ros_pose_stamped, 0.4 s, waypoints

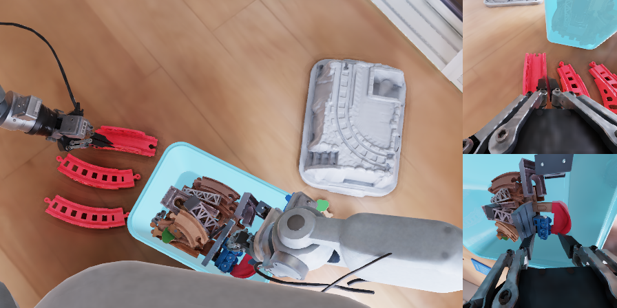R 181 -2 112, -8 30 -95, -37 -89 -25, 51. L 375 324 56, 1 -72 -70, -100 1 -2, 3. Camera 107 4 1203, 25 4 -97, 17 -99 0
right_pose: {position: {x: 0.1807, y: -0.0020, z: 0.1118}, orientation: {x: -0.971, y: 0.181, z: 0.069, w: 0.143}}
right_gripper: {position: 0.0506}
left_pose: {position: {x: 0.3754, y: 0.3242, z: 0.0564}, orientation: {x: 0.646, y: -0.656, z: 0.280, w: 0.271}}
left_gripper: {position: 0.0034}

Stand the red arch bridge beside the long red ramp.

right_pose: {position: {x: 0.1807, y: -0.0019, z: 0.1117}, orientation: {x: -0.971, y: 0.181, z: 0.070, w: 0.143}}
right_gripper: {position: 0.0514}
left_pose: {position: {x: 0.3737, y: 0.3252, z: 0.0449}, orientation: {x: 0.647, y: -0.656, z: 0.278, w: 0.271}}
left_gripper: {position: 0.0000}
